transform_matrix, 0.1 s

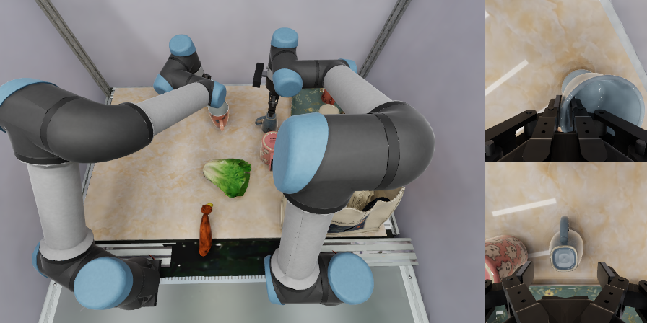R 601 -163 141, -4 3 -100, 98 -19 -5, 74. L 700 111 90, 13 -9 -99, 81 -57 16, 9. Camera -7 -45 909, 44 0 -90, -2 -100 -1
right matrix: 0.195 0.980 -0.041 0.601 0.980 -0.194 0.034 -0.163 0.026 -0.047 -0.999 0.141; gripper: 0.074
left matrix: 0.576 0.806 0.134 0.700 0.817 -0.569 -0.089 0.111 0.004 0.161 -0.987 0.090; gripper: 0.009

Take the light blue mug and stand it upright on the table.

right matrix: 0.182 0.983 -0.026 0.601 0.983 -0.181 0.021 -0.163 0.016 -0.029 -0.999 0.138
left matrix: 0.576 0.807 0.126 0.700 0.817 -0.569 -0.089 0.111 -0.001 0.154 -0.988 0.085; gripper: 0.000
